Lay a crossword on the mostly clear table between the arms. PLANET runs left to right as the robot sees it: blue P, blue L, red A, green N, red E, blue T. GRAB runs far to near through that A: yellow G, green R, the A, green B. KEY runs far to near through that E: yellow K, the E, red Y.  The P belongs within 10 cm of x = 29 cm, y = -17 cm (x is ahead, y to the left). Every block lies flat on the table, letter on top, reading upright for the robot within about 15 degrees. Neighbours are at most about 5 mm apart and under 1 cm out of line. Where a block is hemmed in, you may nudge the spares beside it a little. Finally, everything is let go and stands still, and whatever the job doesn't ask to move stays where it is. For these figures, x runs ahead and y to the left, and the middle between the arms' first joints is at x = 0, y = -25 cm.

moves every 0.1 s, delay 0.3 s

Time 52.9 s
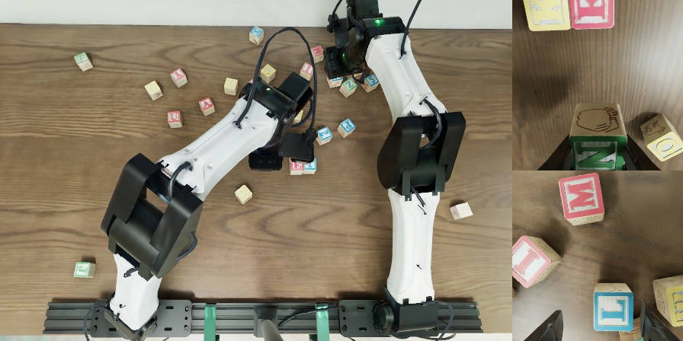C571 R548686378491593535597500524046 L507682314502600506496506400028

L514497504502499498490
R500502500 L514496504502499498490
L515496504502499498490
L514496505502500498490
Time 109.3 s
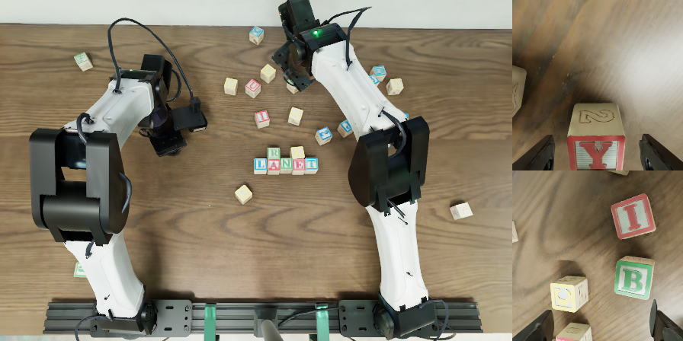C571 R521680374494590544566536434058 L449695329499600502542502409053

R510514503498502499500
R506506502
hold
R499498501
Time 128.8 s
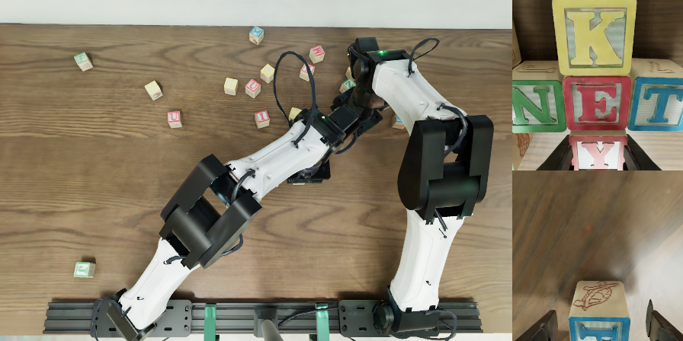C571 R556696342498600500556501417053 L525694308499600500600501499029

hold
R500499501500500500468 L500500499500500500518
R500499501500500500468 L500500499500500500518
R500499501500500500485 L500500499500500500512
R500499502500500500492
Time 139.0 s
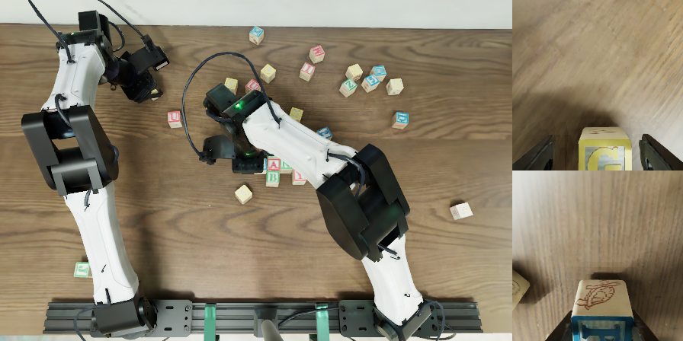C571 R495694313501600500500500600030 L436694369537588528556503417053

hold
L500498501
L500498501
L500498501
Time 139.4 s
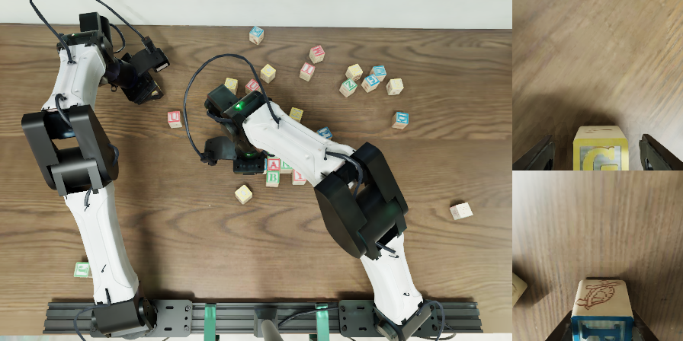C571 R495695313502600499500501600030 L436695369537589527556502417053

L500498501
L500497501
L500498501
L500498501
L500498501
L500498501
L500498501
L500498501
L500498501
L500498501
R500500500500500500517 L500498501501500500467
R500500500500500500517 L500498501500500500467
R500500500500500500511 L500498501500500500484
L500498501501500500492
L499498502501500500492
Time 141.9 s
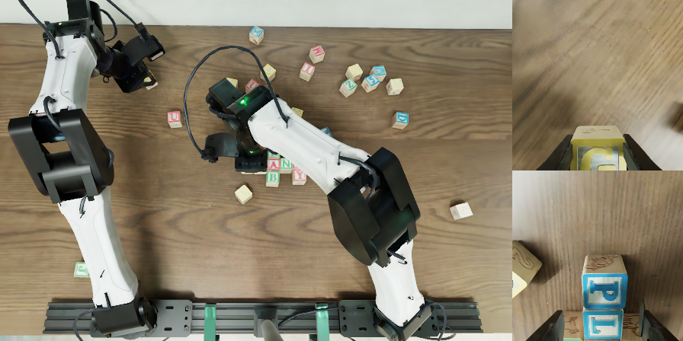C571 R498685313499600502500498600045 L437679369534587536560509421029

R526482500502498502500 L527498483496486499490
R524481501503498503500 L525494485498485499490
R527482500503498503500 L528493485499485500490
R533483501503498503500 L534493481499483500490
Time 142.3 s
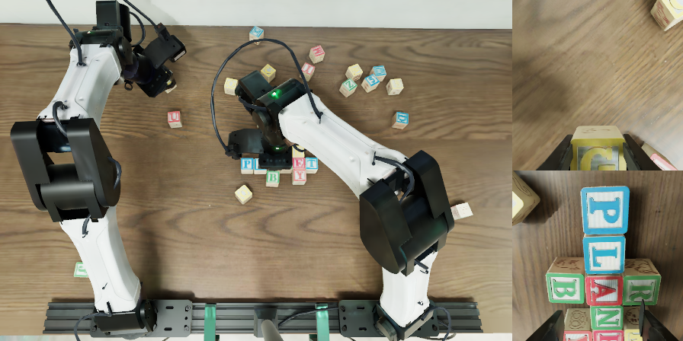C571 R511684313501600499502501600045 L451679363530588536570505429029

R523483503504498504500 L528492486500487500490
R523483502504497504500 L527494485499486499490
R525484501504497504500 L527495485500485499490
R532484501504498503500 L531496482499483500490
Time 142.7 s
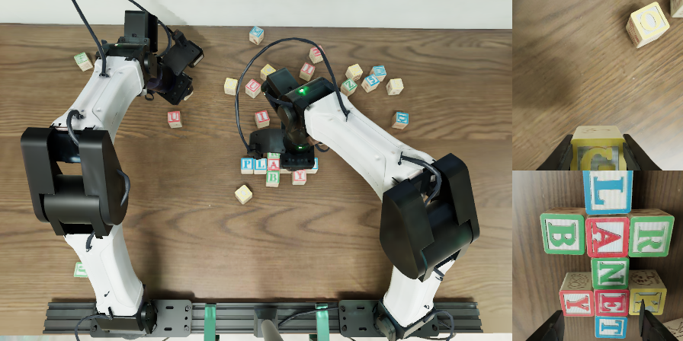C571 R522683312502600498502502600045 L462678358525589539578505438029

R523484503504498504500 L527494485500487500490
R522485502504498503500 L526494486501486500490
R525485501504497503500 L526494486501484499490
R532485501503498503500 L530495483501482499490
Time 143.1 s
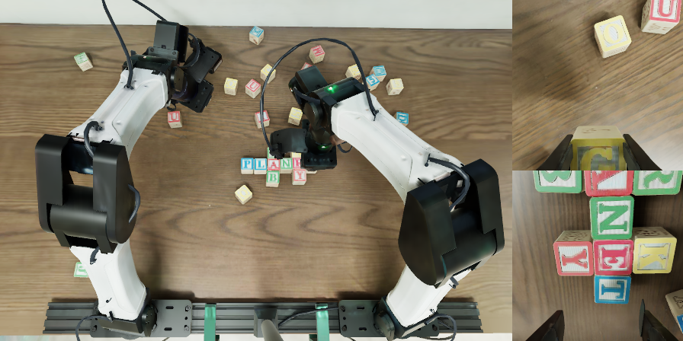C571 R533682312502600498502502600045 L473678353521589540585503448029

R524485503504498503500 L525494486501486499490
R523485502504497503500 L524494486502485499490
R526485499503497503500 L525494486502484500490
R533484500503498503500 L530495484502482500490
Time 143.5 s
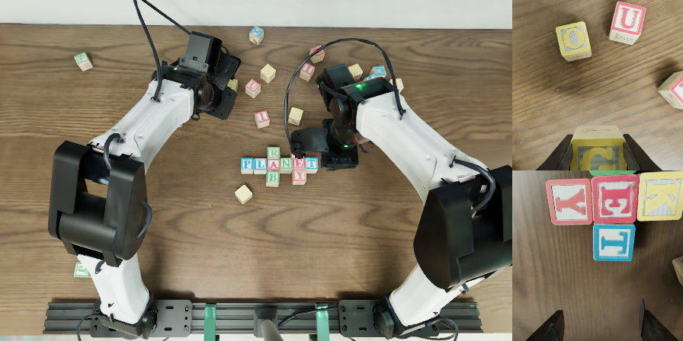C571 R543682312503600497502503600045 L484678348518589542591501458029

R524484501504498502500 L524494487503486500490
R522485500504497502500 L522496487503485499490
R524486498503497502500 L521498488503484499490
R529486498503497502500 L523499487503483499490
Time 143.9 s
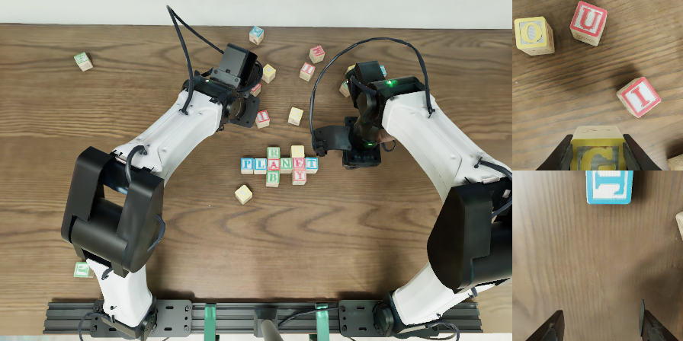C571 R554681313502600497503503600045 L495678343514589544595501469029

R526486499503497501500 L523500487503485499490
R518486499503497501500 L517504491503486500490
R512486499503497501500 L510508496503487500490
R510486500503498501500 L506511498502488501490
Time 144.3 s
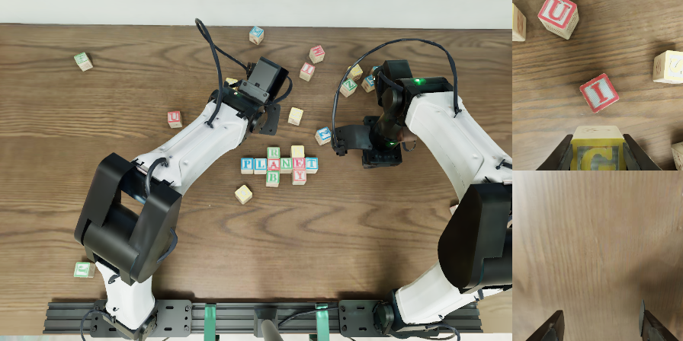C571 R564680312502600497502503600045 L504678338510588546598499480029

R508485501504498501500 L505513499502490501490
R506485503504499501500 L505514499501492502490
R505485504505499501500 L505512499502493502490
R505485504505499501500 L505511500502494502490
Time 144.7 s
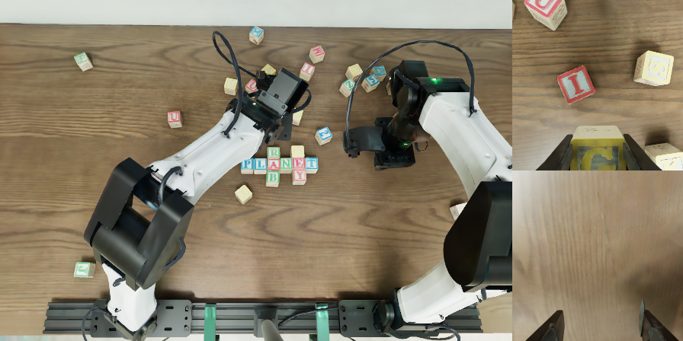C571 R568680311502600495501505600045 L507679336507587548600498491029

R505484505505499501500 L505510500502494501490
R505484505505499500500 L505509500502494501490
R502484506505499500500 L503508501502496502490
R501484506506500500500 L501507502502497502490
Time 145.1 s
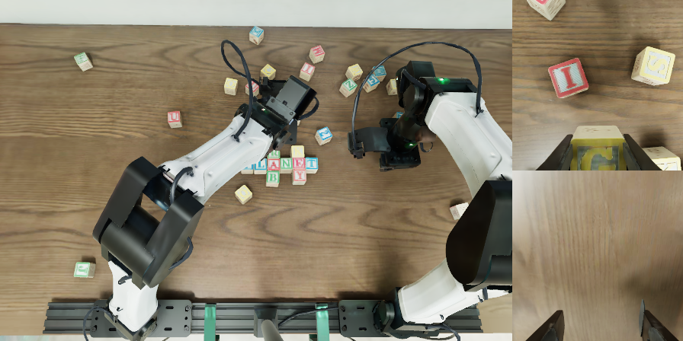C571 R570680311502600494500506600045 L509681335504587549600497496029

R500484507506500500500 L500505503502498502490
R500484507506500500500 L499505503501498502490
R500484507506500500500 L499505503501499503490
R500484507506500500500 L500505503501499503490
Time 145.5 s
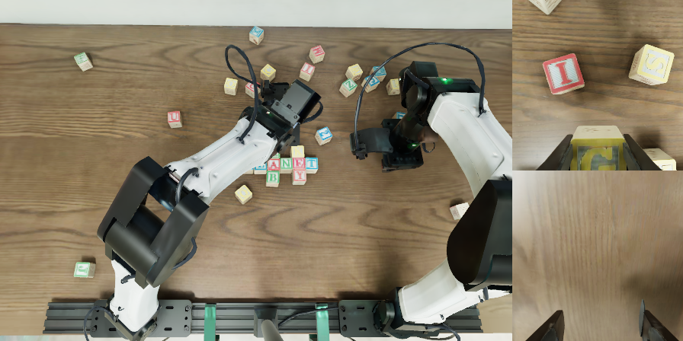C571 R571680310502600493499507600045 L510681334504587549600497498029

R500486507505500500500 L500503502
R500489506504500501500 L501499502
R500495503 L501497502
R500498501 L501498502
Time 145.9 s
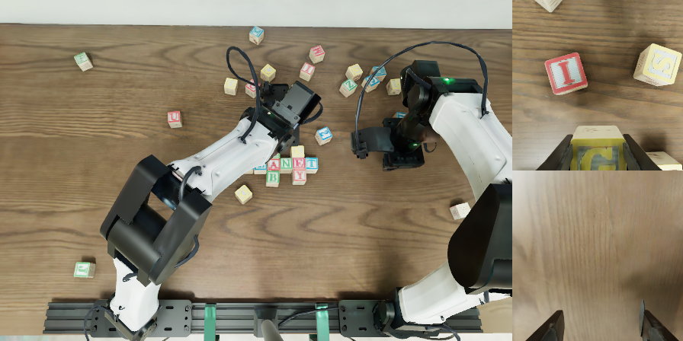C571 R571678311502600497499503600045 L510683334501587549600499499029

hold
hold
hold
hold
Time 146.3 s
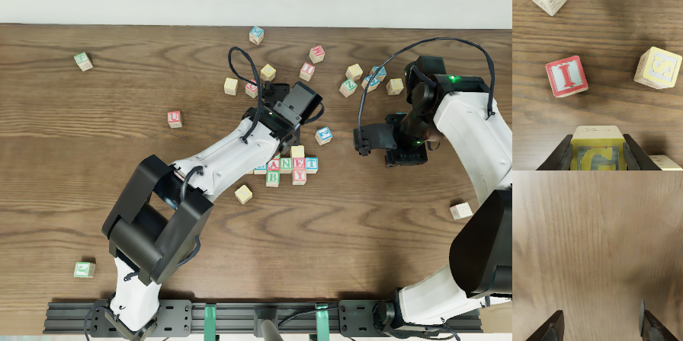C571 R571676312502600498499502600045 L510683335501586550600499500029

hold
hold
hold
hold
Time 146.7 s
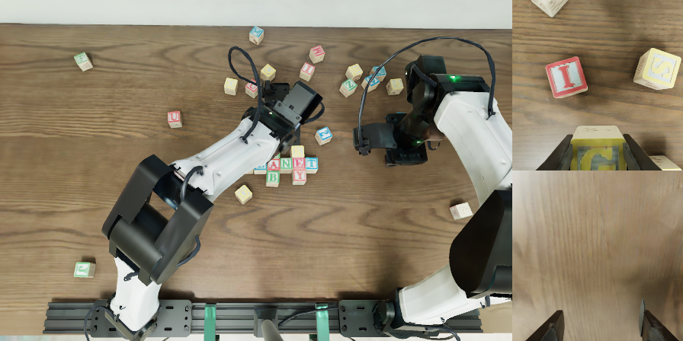C571 R571676312501600499499501600045 L510683335501586550600499500029

L501510499498501500490
L502518499496501501490
L502522498496501501490
L502520497496501501490
L502515496
L502513496
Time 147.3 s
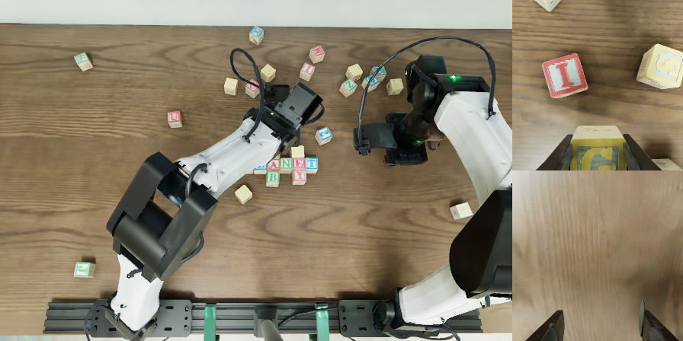C571 R571676312501600499499501600045 L510687335499588548600501500029

L501512495498501500490
L499513493496501501490
L498514490496501501490
L498512488497500501490
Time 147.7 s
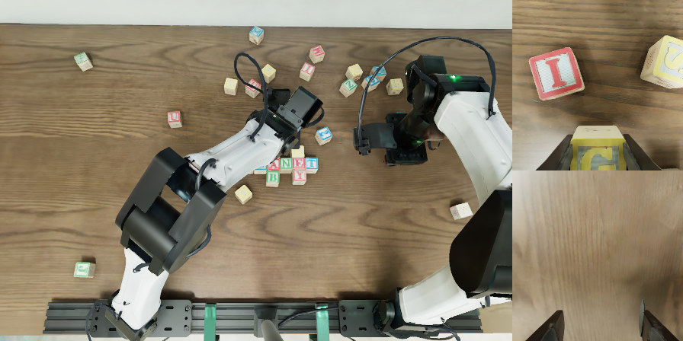C571 R571676312501600499499501600045 L511690336499588548600501499029

L498510487497500501490
L497511486497500501490
L494510488497500501490
L493509489497500501490
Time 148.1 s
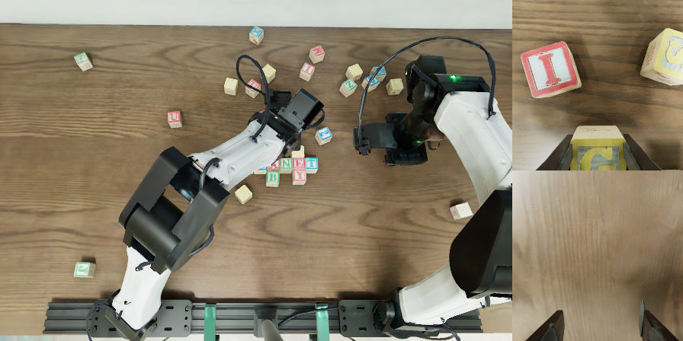C571 R571676312501600499499501600045 L512691335499588547600502499029

L494507491
L494506492
L495506492
L495506492
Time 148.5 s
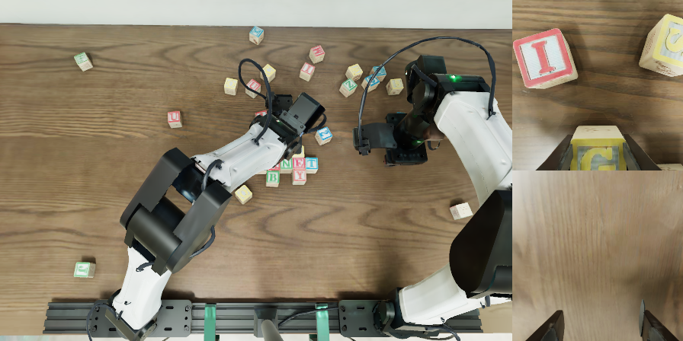C571 R571676312501600499499501600045 L512693333499588547600502499029

L496503494
L498499497
L500497499
L500497499
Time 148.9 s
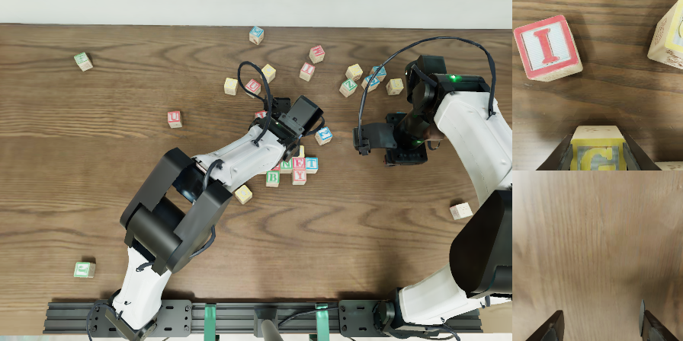C571 R571676312501600499499501600045 L510695332498589545600503499029

L500497499
L500497499
L500497500
L500497500
L500497501
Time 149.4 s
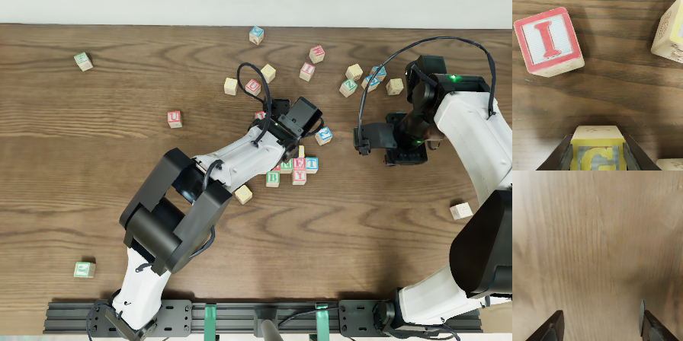C571 R571676312501600499499501600045 L510695331498589545600503499029

L500497501
L500497501
L500498501
hold
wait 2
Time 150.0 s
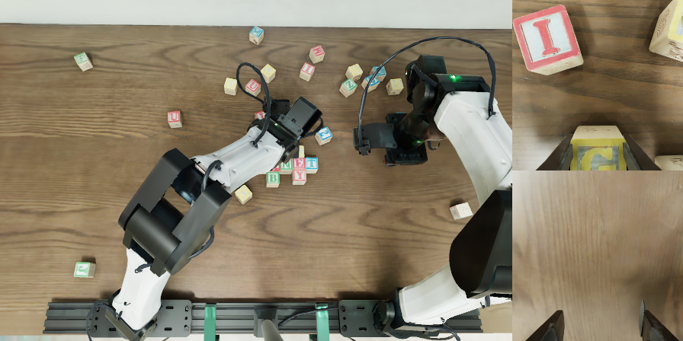C571 R571676312501600499499501600045 L511694331499590545600502498029

L499499501501500500517
L499499501501500500517
L500500501500500500512
L500500501
hold
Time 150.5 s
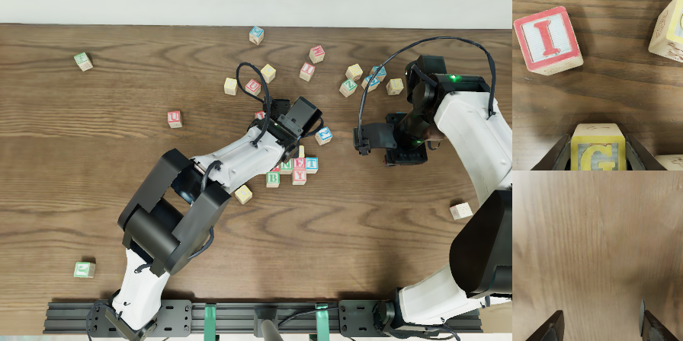C571 R571676312501600499499501600045 L511694331499589545600502498044

hold
L500489501502500499500
L500476501503500498500
L500464501505500497500
L499459501505500496500
L488467497498500498500
L477477492491500501500
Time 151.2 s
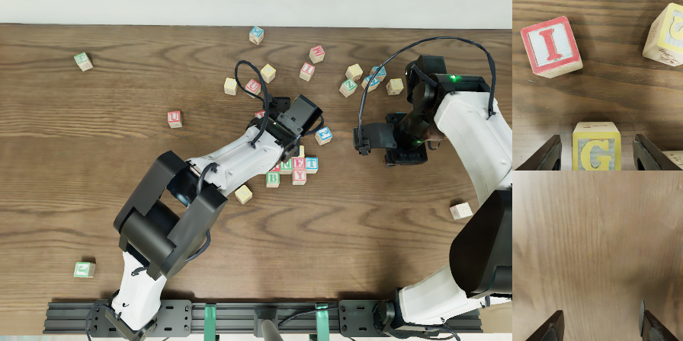C571 R571676312501600499499501600045 L511688331501588547600500498045

L470486491489500500500
L467487495491501498500
L464489493491502498500
L475496491492503500500
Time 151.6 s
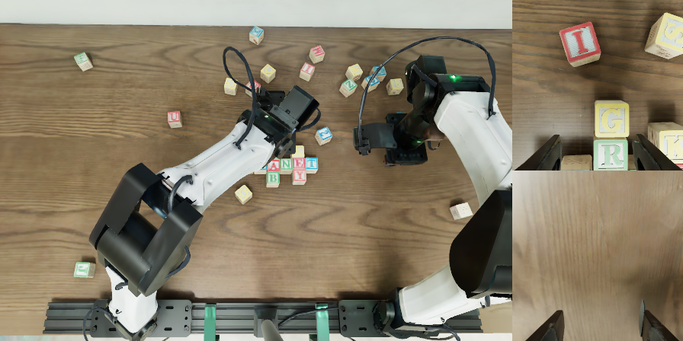C571 R571676312501600499499501600045 L504681328499591541600501500045

L474504487491504501500
L470507484489505501500
L460505482487504501500
L457502484488503500500
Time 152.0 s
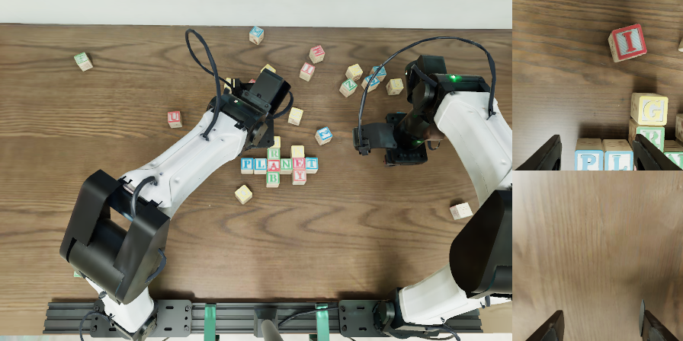C571 R571676312501600499499501600045 L495677327500593536600499501045

L459501483488504500500
L461503482488505500500
L462502483488505500500
L465502483488505500500
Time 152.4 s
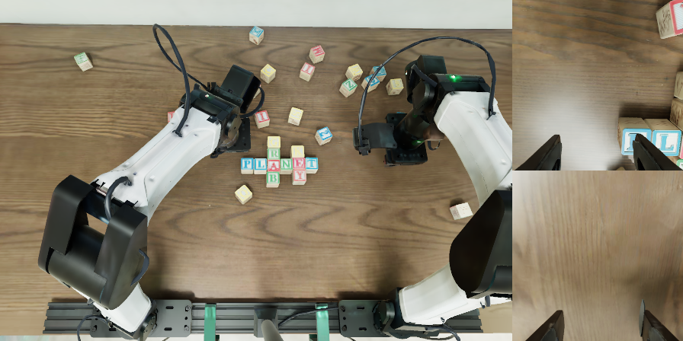C571 R571676312501600499499501600045 L480677322498597524600502503045

L470501485490505499500
L476501488492505499500
L484501490494505499500
L487501491493504499500
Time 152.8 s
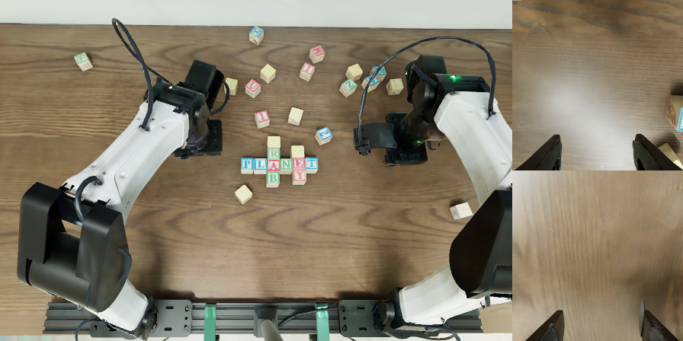C571 R571676312501600499499501600045 L467676318496599513600503502045

L489501491493504499500
L489500493493503499500
L491499496495503498500
L493499499496502498500
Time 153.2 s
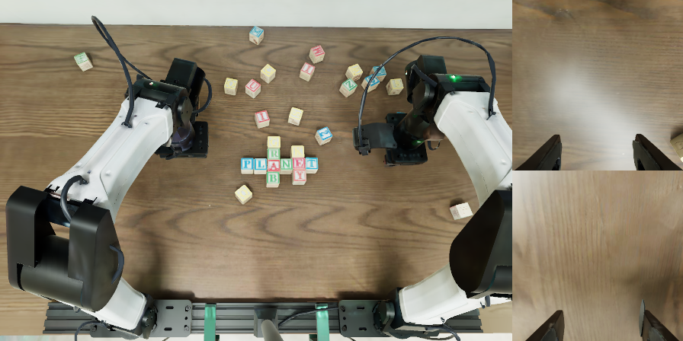C571 R571676312501600499499501600045 L461676316496600507600504500045

L493498501496502498500
L493498501496502498500
L494498503496502498500
L497500503497502498500
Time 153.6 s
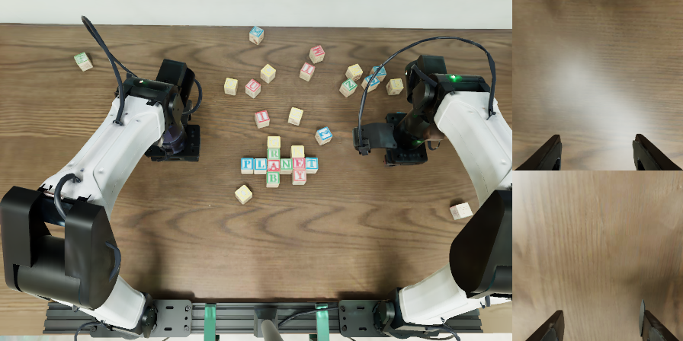C571 R571676312501600499499501600045 L458676313496600502600504499045

L500502504498502498500
L502503503498502498500
L501503502498502498500
L501503502497501499500
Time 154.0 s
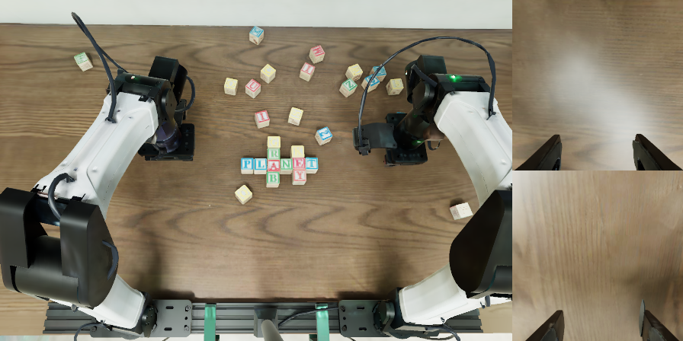C571 R571676312501600499499501600045 L456675313496600501600504499045

L501503502497501499500
L501503503
L501503502
hold
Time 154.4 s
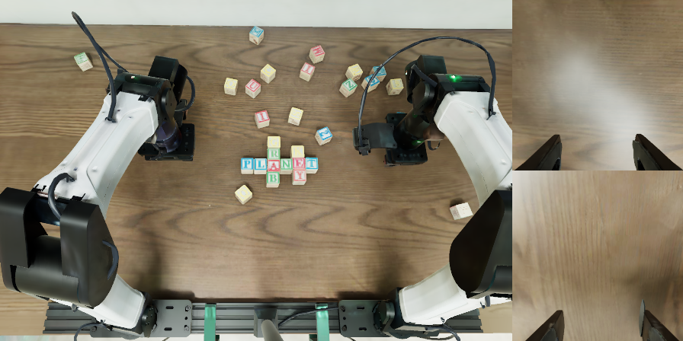C571 R571676312501600499499501600045 L457675313496600500600504498045

hold
hold
hold
hold
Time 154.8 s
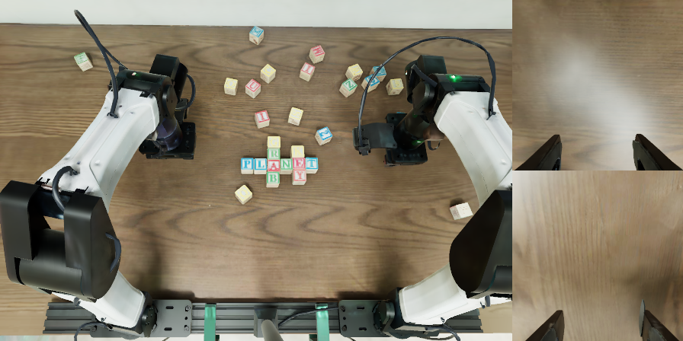C571 R571676312501600499499501600045 L457675314497600499600503498045

hold
hold
hold
hold
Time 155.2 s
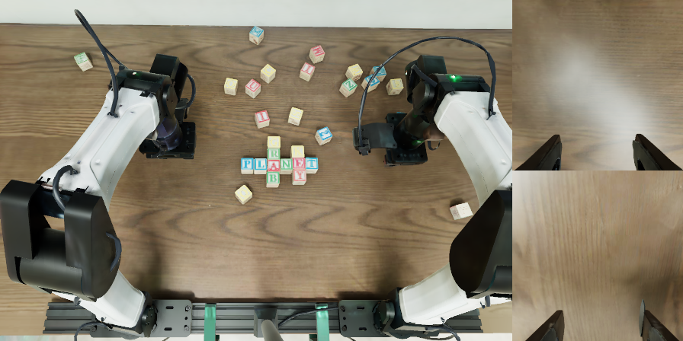C571 R571676312501600499499501600045 L457675314497600499600503498045

hold
hold
hold
hold
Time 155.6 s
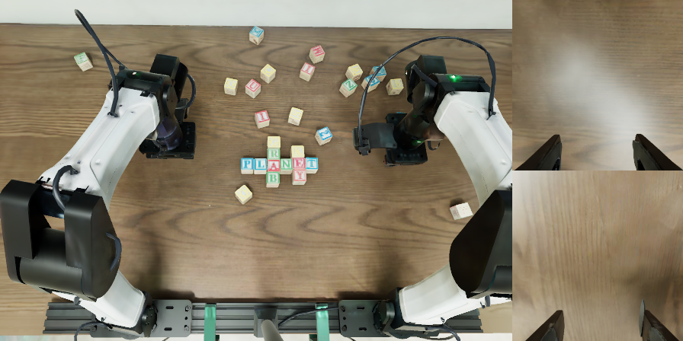C571 R571676312501600499499501600045 L457675314497600499600503498045

hold
hold
hold
hold
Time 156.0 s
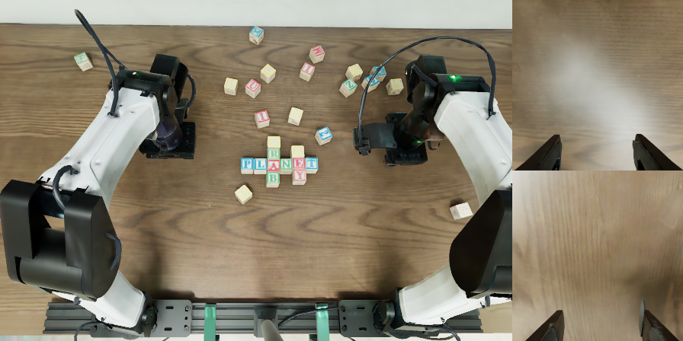C571 R571676312501600499499501600045 L457675314497600499600503498045

done
